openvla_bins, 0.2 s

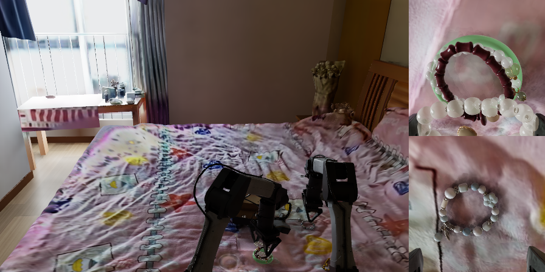R 448 332 1378, -3 91 42, -12 41 -90, 74. L 214 409 1198, -5 94 35, 42 33 -85, 75. Camera 897, 0 -93 -36

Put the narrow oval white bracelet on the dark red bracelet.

128 128 128 128 128 128 190 128 130 128 128 129 129 183
